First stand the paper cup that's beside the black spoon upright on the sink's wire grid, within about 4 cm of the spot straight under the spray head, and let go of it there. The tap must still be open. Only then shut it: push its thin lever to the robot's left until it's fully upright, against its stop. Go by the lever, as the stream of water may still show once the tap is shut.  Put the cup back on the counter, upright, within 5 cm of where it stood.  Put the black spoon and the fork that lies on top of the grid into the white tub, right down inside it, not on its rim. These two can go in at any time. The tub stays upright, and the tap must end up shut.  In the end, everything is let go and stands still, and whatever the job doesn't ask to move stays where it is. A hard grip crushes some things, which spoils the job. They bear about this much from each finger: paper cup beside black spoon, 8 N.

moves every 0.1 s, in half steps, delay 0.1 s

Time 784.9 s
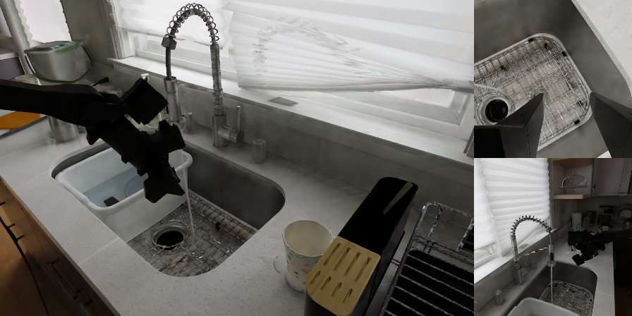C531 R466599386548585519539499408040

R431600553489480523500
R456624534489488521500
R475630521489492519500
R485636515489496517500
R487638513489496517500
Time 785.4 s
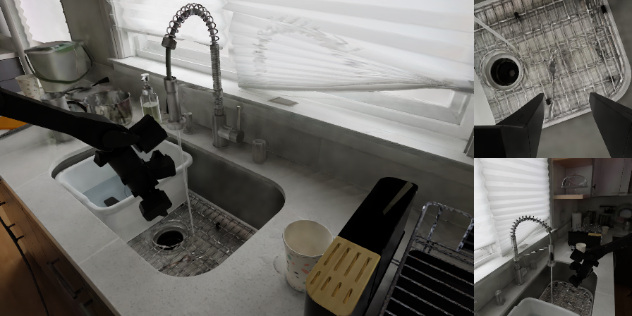C531 R452630395527595515551499414040

R491636512493496512500
R498636508498498506500
R500620504
R500602504
R502568502
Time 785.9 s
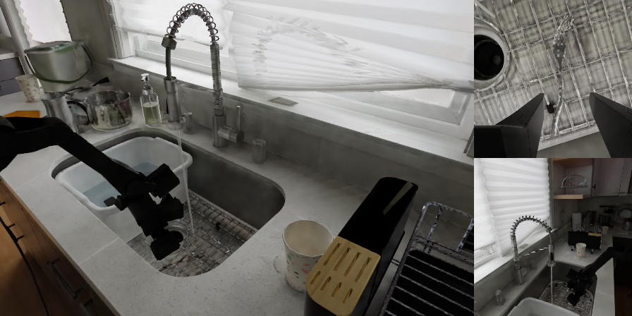C531 R451662397522597512552499415040

R502544502
R502518502
R500506500
hold
hold
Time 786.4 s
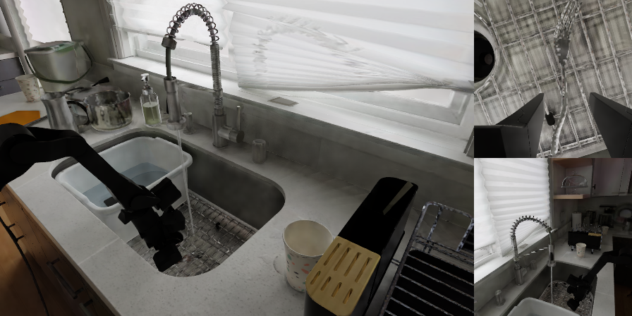C531 R451667397522597512552499415040

R510514507500502502500
R521528513
R517540511
R508542504
R502538502
R500530502
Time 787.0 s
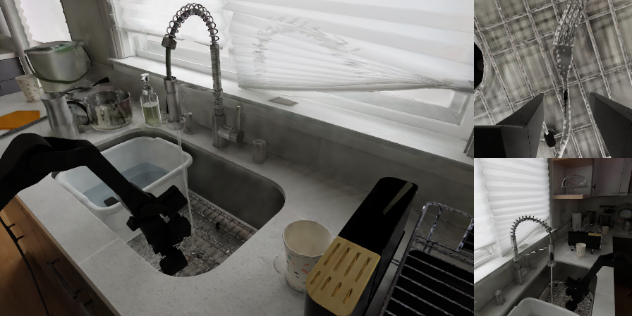C531 R453675398521597512551499414040

R502516500500500500460
R502504502500500500460
R500500502500500500475
R500498502500500500495
hold
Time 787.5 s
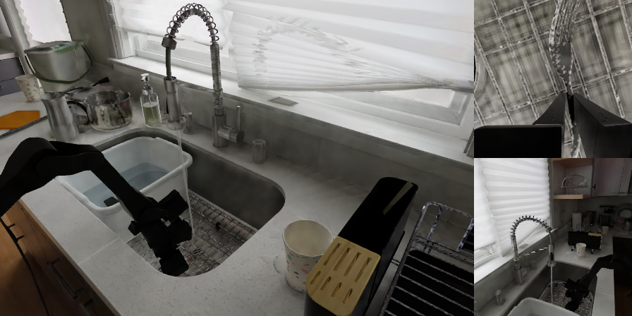C531 R453678398521597512551499414005

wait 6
R500478500
R498454500
R496414502
R494390500
R494392500
